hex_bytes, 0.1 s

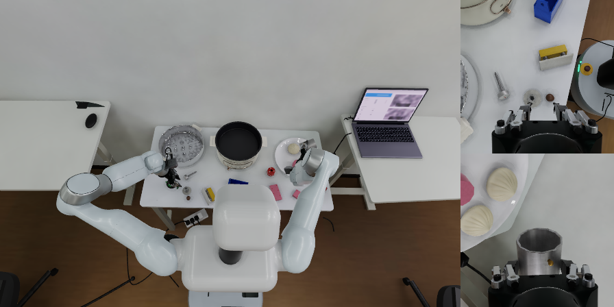R 488 1257 791, 42 31 85, -42 -77 49, 66. L -261 1263 549, 25 97 7, 25 1 -97, 35. Camera 1465, 1 86 50, 100 -1 0

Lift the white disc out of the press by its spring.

8B784378182E8338ACB3080080080080080080091F
